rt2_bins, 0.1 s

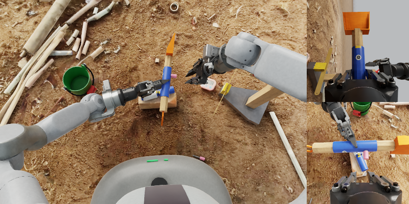R 489 -110 307, 4 42 -91, 99 -14 -2, 26. L 483 -30 293, 30 -95 1, 0 1 100, 32. Camera 148 25 1255, 26 0 -97, -2 -100 0

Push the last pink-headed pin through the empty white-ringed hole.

0 119 124 123 128 130 128 188 129 129 127 129 128 129 255
